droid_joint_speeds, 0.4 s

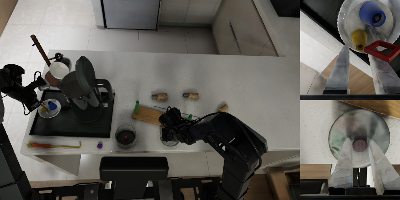R joints 36 113 -41 2 -11 33, 272 -176 52, 31 1 -95, 2 -100 -1, 22. L joints 15 136 -91 39 -9 65, 407 427 61, 13 -13 -98, -76 -65 -1, 25. Camera -5 -3 871, 48 -9 -87, -2 -100 9

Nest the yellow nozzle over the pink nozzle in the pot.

[0.00, 0.00, 0.00, 0.00, 0.00, 0.00, 0.90, -0.01, 0.03, 0.05, -0.08, 0.00, 0.00, 0.73]
